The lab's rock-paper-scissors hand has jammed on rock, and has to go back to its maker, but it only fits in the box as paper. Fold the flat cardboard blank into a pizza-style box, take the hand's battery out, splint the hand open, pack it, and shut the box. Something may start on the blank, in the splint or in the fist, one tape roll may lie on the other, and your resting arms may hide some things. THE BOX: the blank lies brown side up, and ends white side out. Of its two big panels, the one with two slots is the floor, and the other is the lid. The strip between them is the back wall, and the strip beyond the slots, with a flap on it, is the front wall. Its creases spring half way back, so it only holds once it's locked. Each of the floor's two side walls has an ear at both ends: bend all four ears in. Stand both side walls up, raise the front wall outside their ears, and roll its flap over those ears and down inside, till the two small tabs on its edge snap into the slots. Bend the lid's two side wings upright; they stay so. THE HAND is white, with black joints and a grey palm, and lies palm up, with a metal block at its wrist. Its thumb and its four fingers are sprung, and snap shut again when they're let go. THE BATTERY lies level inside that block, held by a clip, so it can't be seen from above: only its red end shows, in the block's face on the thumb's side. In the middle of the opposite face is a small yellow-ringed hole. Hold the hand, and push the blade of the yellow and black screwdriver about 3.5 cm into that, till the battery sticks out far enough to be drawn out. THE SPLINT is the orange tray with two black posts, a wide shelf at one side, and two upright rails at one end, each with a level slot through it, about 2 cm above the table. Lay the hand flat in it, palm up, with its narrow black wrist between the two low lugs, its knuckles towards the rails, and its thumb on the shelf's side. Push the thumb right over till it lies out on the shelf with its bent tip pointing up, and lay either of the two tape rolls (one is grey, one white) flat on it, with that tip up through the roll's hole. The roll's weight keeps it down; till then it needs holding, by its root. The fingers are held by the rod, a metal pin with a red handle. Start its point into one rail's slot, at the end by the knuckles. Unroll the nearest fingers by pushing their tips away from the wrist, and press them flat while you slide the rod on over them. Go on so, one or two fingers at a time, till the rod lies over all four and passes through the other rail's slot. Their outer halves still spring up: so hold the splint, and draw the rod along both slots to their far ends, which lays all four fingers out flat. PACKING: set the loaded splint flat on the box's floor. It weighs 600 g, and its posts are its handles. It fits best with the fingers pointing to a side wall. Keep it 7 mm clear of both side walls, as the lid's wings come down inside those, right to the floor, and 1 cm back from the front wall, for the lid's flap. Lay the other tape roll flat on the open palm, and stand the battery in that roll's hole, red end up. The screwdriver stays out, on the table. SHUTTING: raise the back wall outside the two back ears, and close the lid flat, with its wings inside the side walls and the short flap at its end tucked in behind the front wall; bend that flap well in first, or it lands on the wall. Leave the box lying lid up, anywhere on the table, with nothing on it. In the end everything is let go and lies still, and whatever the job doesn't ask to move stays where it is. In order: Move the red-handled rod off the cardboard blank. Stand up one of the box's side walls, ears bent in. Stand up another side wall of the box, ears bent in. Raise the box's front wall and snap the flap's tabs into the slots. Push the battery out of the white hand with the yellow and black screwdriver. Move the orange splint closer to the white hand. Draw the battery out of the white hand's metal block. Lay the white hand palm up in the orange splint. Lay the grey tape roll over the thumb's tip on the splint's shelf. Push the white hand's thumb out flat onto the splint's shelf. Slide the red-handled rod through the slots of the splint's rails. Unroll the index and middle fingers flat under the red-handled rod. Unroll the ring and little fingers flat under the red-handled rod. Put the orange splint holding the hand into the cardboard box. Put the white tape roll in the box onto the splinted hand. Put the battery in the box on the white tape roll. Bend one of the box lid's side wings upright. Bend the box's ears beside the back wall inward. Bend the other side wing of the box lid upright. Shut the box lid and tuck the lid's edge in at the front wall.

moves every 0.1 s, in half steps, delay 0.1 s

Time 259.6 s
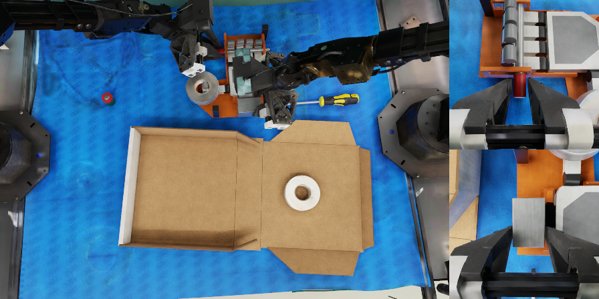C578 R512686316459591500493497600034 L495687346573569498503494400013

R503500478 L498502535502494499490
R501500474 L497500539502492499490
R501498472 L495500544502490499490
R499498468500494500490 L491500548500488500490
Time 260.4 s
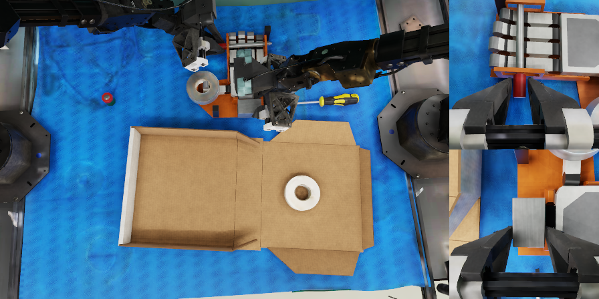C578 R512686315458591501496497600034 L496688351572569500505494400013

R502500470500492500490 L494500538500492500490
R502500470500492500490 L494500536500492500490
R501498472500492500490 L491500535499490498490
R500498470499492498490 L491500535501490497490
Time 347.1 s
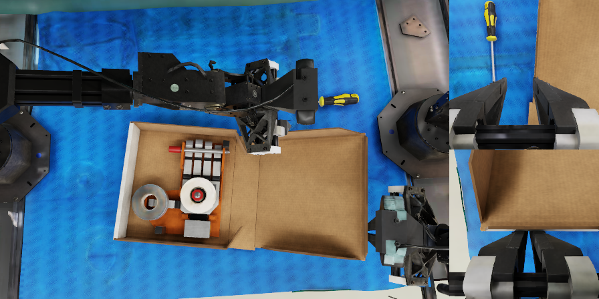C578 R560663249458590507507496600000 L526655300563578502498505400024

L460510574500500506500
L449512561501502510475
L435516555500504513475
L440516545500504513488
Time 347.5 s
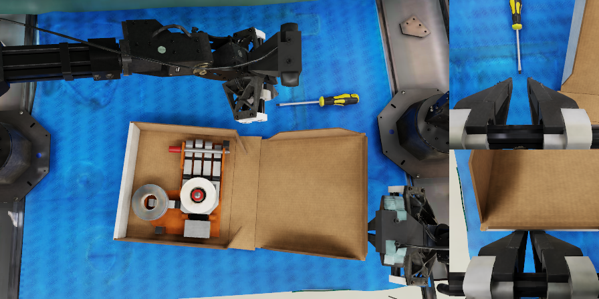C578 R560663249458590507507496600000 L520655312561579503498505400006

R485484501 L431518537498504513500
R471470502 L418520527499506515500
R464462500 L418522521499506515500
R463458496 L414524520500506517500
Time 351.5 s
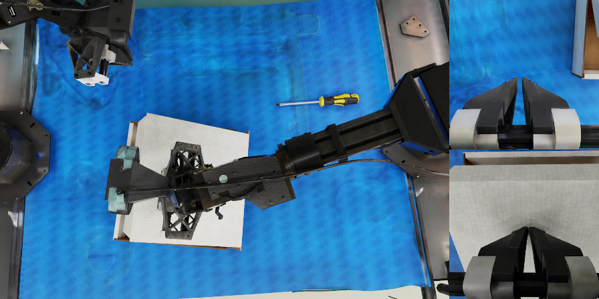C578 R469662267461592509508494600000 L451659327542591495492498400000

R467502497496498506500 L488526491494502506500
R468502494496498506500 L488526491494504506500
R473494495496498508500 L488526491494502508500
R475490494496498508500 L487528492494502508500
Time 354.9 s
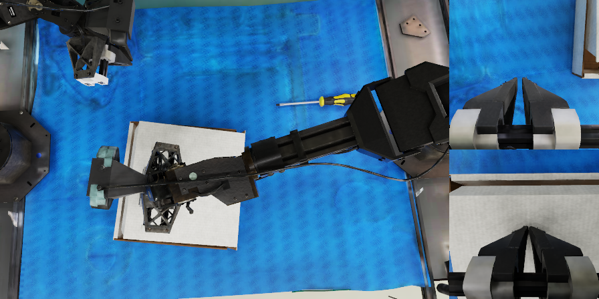C578 R460671269461592508508494600000 L451658327542591495492498400000

R493472492496500508500 L489528493494502508500
R487474488496498508500 L489528493494502508500
R482474485495498510500 L488528491492502507500
R481474483495498510500 L488528491493502509500
R481476481493498511500 L489524493494502506500
R479478482493498511500 L492520494496502506500
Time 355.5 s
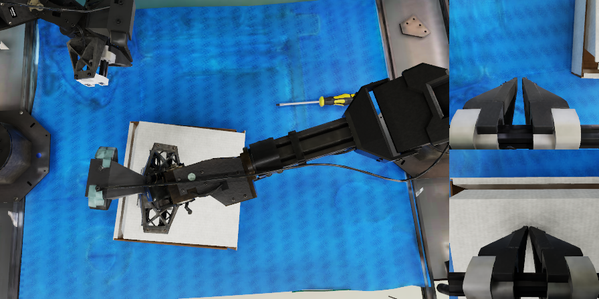C578 R459671268459591508507495600000 L451659326542591494492497400000

R483476483494500508500 L492520494496502506500
R486480486494500508500 L492520494496502506500
R489484487496498508500 L492520494496502506500
R490486489496498506500 L492520494496502506500
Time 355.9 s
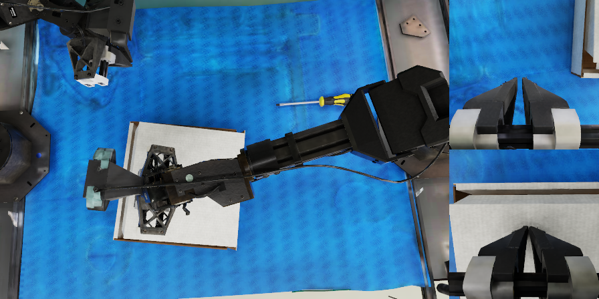C578 R457672267458590507507496600000 L451659326541591494492497400000

R492492488496500506500 L492520494496502506500
R492492488496500506500 L492518496496502506500
R492490490498500505500 L495512498
R495494491 L498506501
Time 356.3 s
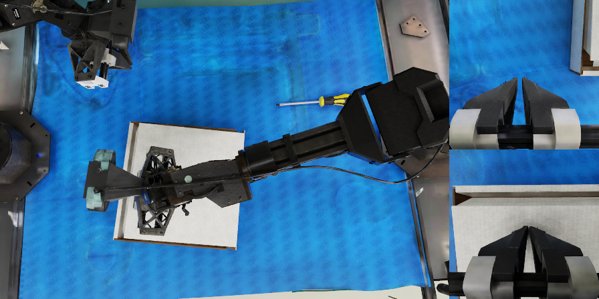C578 R456674267457590506507496600000 L450661326539592492491496401000

R492494490
R492492490496498506500 L497502499
R494488489496498506500 L498502501
R495482491496500506500
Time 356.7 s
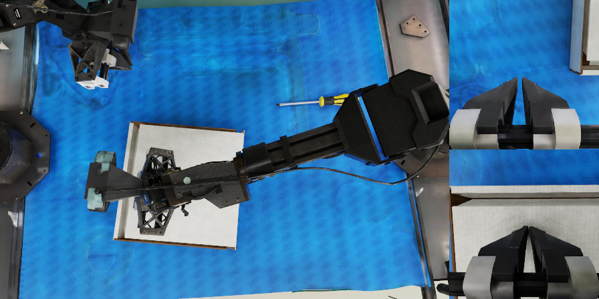C578 R456676267457590507507496600000 L450661326539592492491495401000

R497482492
R497482492
R497482492
R497482492
R497482492
R497482492
R497482492
R497482492
R499484492
R498484494
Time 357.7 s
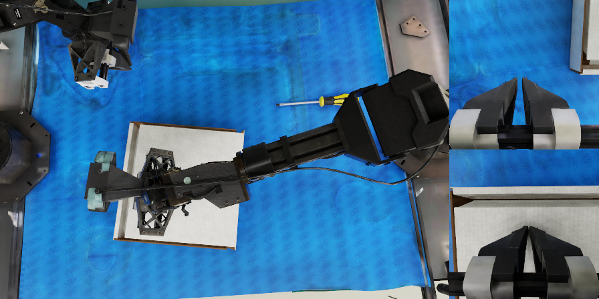C578 R456676267456590506508497600000 L450662326539592492491495401000

R500484494
R498484494
R498484494
R500484494
R500484494
R500484494
R498484494
R500484494
R500484494
R500484494
R500484494
R500484494
R499486496
R499486496
R499486496
R500490494
R499496496
R499500496
R499502496
hold
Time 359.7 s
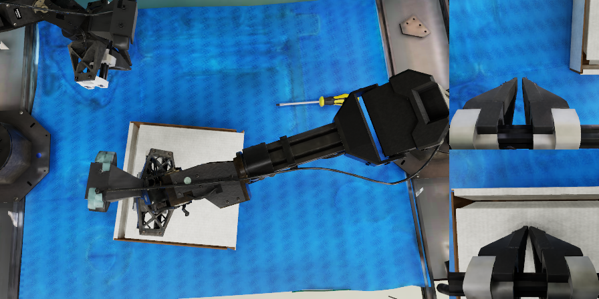C578 R455676266455589505508498600000 L450662326539592492491495401000

hold
R504502499
R504502499
hold
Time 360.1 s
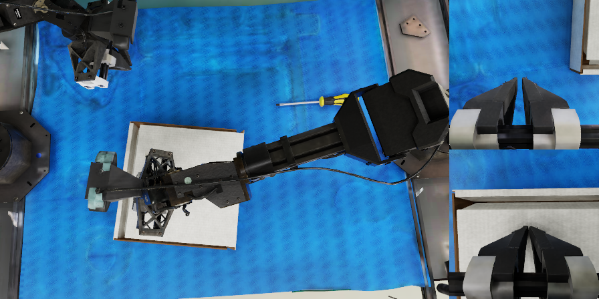C578 R455676266455589505508498600000 L450662326539592492491495401000

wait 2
R503480501
R503460501
R510448503
R513432500
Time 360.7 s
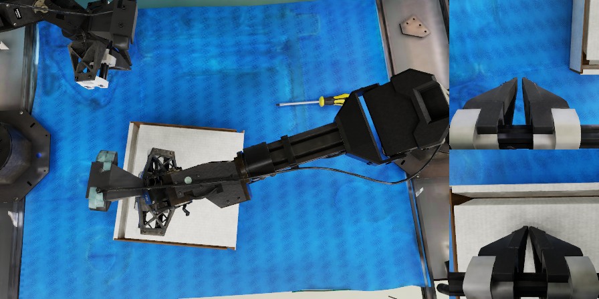C578 R457676267457590506508498600000 L450662326539592492491495401000

R537438508
R560458515
R546474511
R550484510
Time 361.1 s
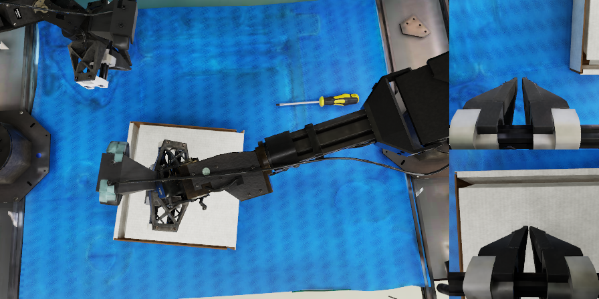C578 R464668269456590506508498600000 L450662326539592492491495401000

R562492514
R571490515
R573490514 L493504475
R577494513 L486508448
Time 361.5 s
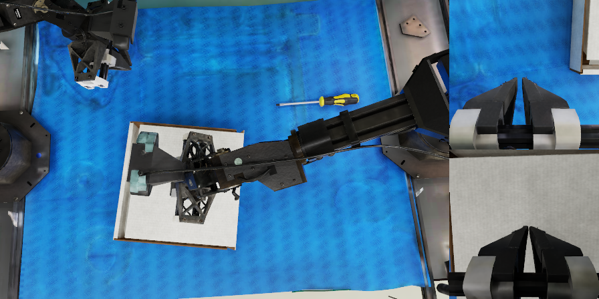C578 R475667272456590506508498600000 L450662325539592492491495401000

R574498512 L485506433
R576500511 L486506426
R577502513 L484510425
R574502512 L485508427
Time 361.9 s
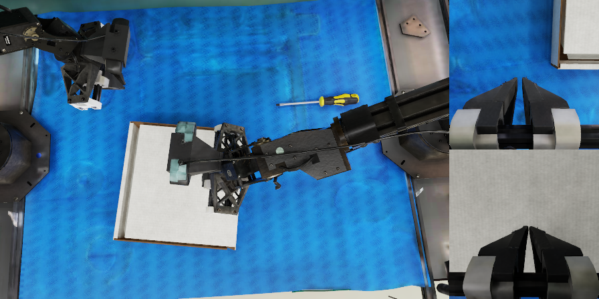C578 R489666276455589505509498600000 L446664315538592491492494400000

R576504511 L484508425
R579508512 L481510422
R572510511 L483510429
R553522505 L485512433
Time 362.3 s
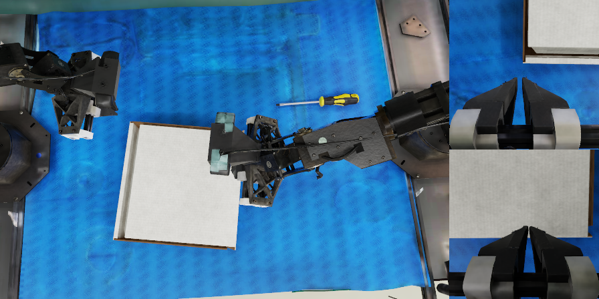C578 R503666279455589505509499600000 L443666302539592491492494400000

R535532498 L486512441
R528538494 L489508446
R523534494 L491506457
R515524495 L493506469
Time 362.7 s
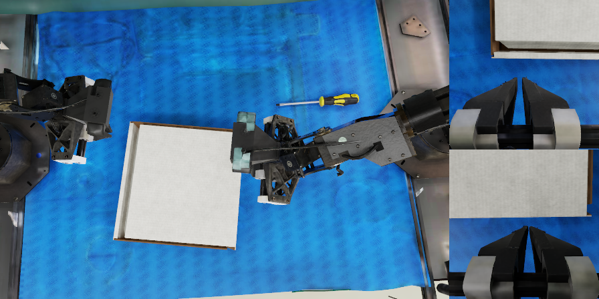C578 R509669280454589505509499600000 L440668292539592491492494401000

R509518495 L500512481
R502512493 L502516489
R502512493 L505518490
R502510495 L502520489
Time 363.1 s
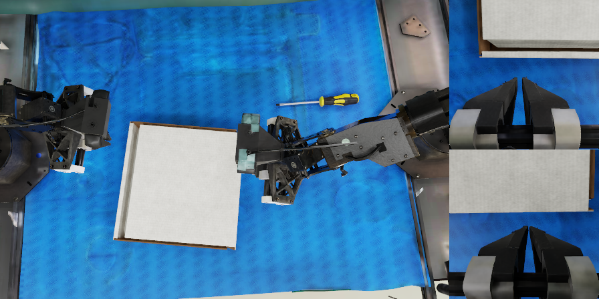C578 R510671280454589505509499600000 L440669289539591491492494401000

R500510494 L502518489
R500510494 L503518490
R500510494 L503516490
R500510494 L504512492
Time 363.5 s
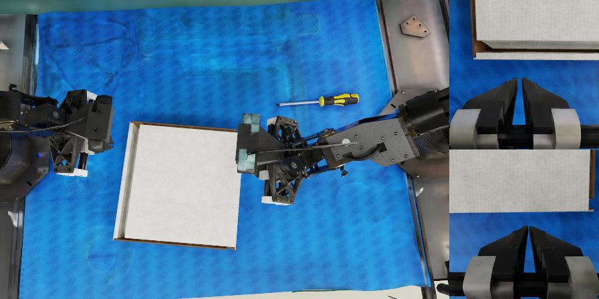C578 R510671280454589505508499600000 L440672288539591491492494401000

R500510494 L502508495
R501510496 L501504496
R499510498 L501502496
R499506498 L501502496
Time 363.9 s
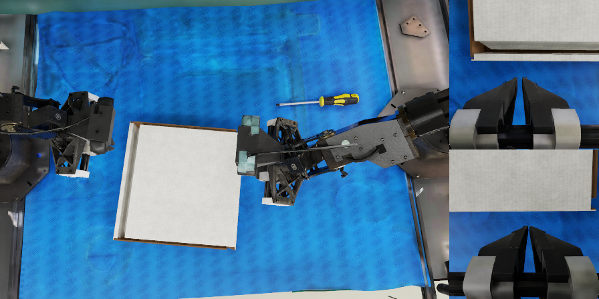C578 R511671279454589505508499600000 L441673287539591491492494401000

R499504498 L501504496
R499504498 L501504496
R499504498 L501502496
R500506500 L501502496
R498504501 L501502496
R498504501 L501502496
R498504501 L501504496
R500506500 L501504496
R498504501 L501502496
R498504501 L501502496
R500506500 L501502496
R500506500 L501502496
R498504501 L501504496
R498504501 L501502496
R498504501
R498504501
R500506500
R499506498
R498504501
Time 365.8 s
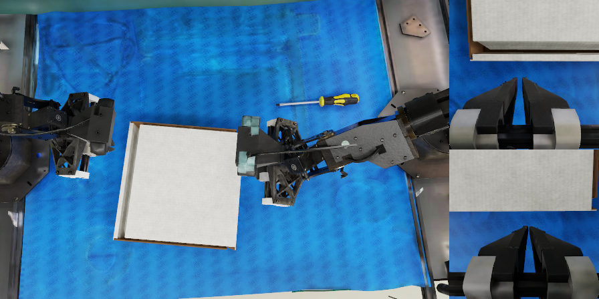C578 R511671279454589505508499600000 L441673287539592491491494401000

R498504501
R500506500
R500506500
R496520501501498497500 L504516501
R495536504502498495500 L506532500501500502500
R493546505504500494500 L510540499
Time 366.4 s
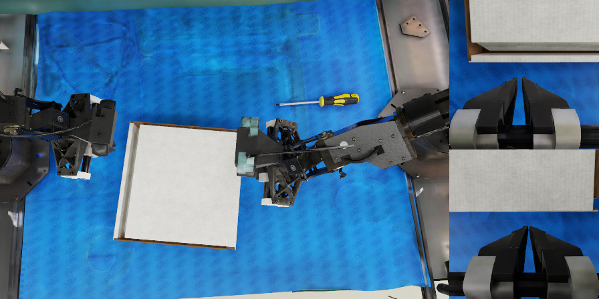C578 R510673279455589505507499600000 L441675287539592492491495401000

R493548509504500494500 L510544499
R493542509 L510536499
R494536508502500495500 L510530499
R497524510 L512516498
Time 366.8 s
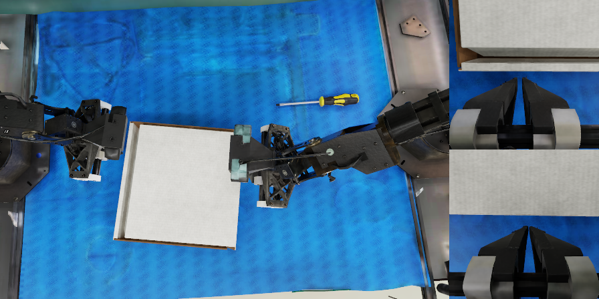C578 R509680279457590506506496600000 L443682287538592492492495400000

R497514510 L510508499
R487508511 L512502498
R476504509 L515498499
R467502510 L515496499
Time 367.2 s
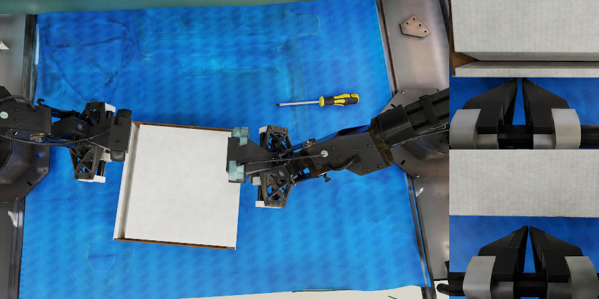C578 R509682279459591506506496600000 L444684287537593492492495401000

R465500510 L513492500
R476500509 L511492500
R477500508 L510492499
R476500509 L508492499
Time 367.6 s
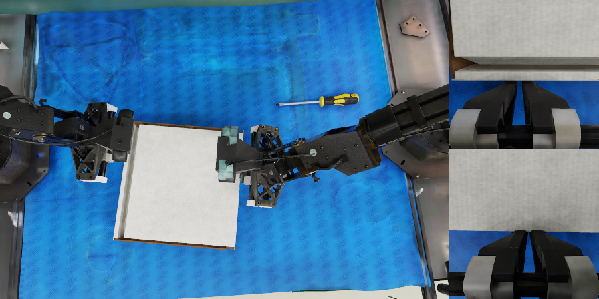C578 R505683279459591506506496600000 L444685287537593492491495401000

R474498509 L509492501
R474496509 L509492501
R472496510 L509492501
R471496508 L509492501
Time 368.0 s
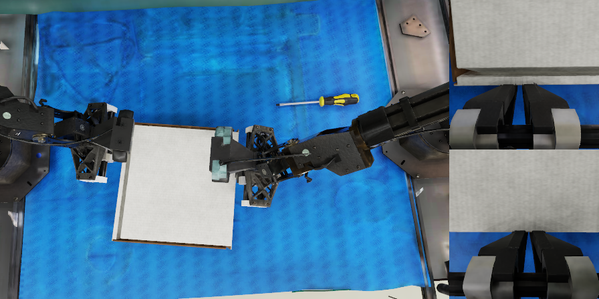C578 R503683280460591506506496600000 L444685287537593492491495401000

R474496509 L509492501
R478496510 L509492501
R483494510 L509494501
R484494510 L509494501
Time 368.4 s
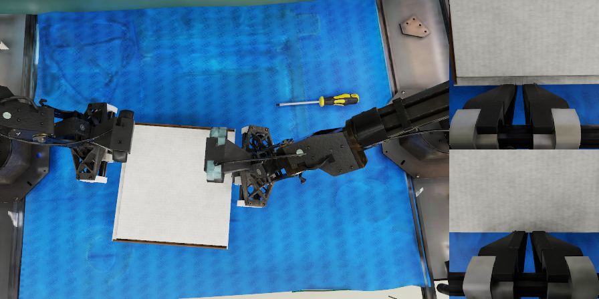C578 R501683279460591506506495600000 L444685287537593492491494401000

R483494510 L507494502
R484494510 L507494502
R484494510 L509494501
R484494510 L507494502
R484494510 L509494501
R484494510 L509494501
R484492508 L509494501
R484494510 L507494502
R484494510 L507494502
R484494510 L507494502
R484494510 L507496502
R497492510 L500492500
R511490507 L492492503
R522488507 L486490503
R532488506 L480494503
R533484503499502503540 L475490507501498502540
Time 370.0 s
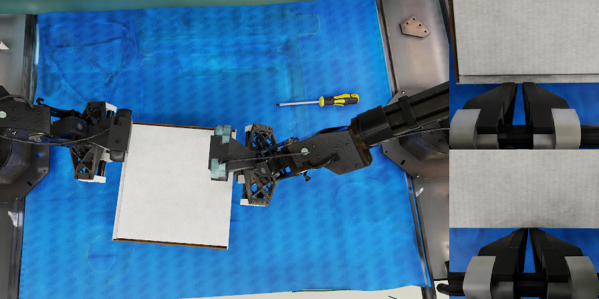C578 R503683280459591507506495600000 L445682286539592491490495401000

R533476497499500503540 L473488514501498504540
R533464497499500503540 L474478522501498504540
R531456497500500500533 L478468529501498504531
R530450500500500500520 L484458533499498504518
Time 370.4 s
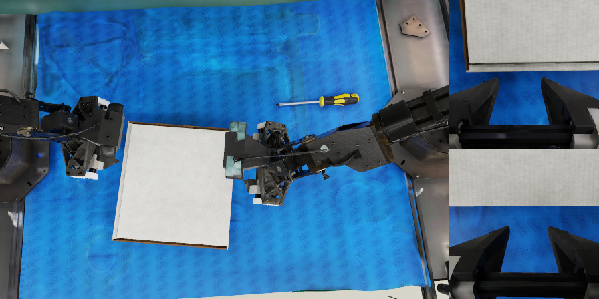C578 R509678280458591507507496600048 L442678288539592492490496401049

R530448500500500500508 L491452535499498503507
R530446500 L491450535
R529448498 L492448532
R529448498 L492448532
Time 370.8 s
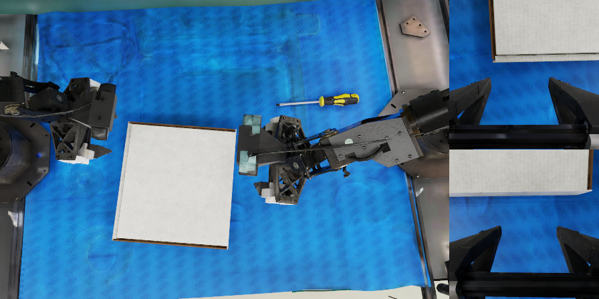C578 R513669280458590507508496600062 L441670294538592492489496401061

R528448496 L492448532
R527448499 L493450534
R525444498 L494448532
R513460495 L495468521
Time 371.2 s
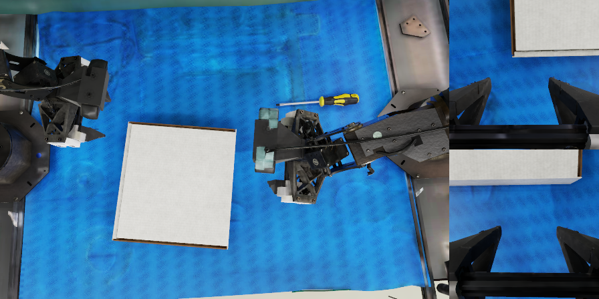C578 R519660280459591507508496600062 L440660300538592492490496401061

R502478495 L495486510
R497490497 L497498503
R493492498
R493492498
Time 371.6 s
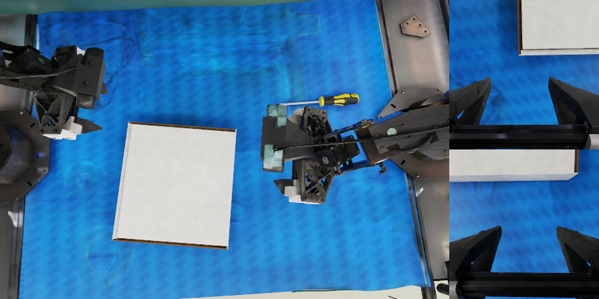C578 R521657280459591507507496600062 L440657302538592492490496401061

R495494498
R495494498
R493492498
R493494498
R493492498
R496494499
R496494499
R495494498
R496496499
R495494498
R493494498
R495494498
R495494498
R495494498
R493494498
R495494498
R496496499
R496496499
R496496499
R496496499
R496498499
R496498499
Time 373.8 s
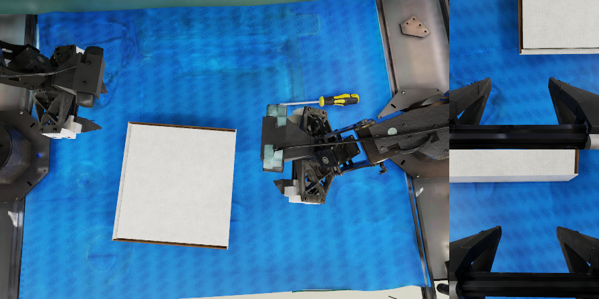C578 R520657280458591507507496600062 L440657302538592492491495401061

hold
hold
hold
hold
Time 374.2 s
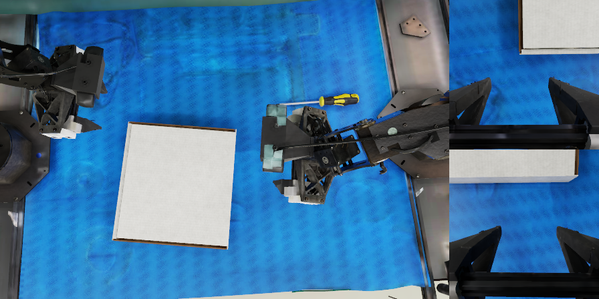C578 R520656280458591507507496600062 L440657302538592492491495401061

hold
hold
hold
hold
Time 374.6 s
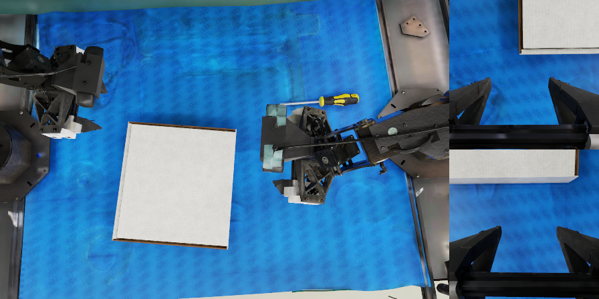C578 R520656280458591506507496600062 L440657302538592492491495401061

done
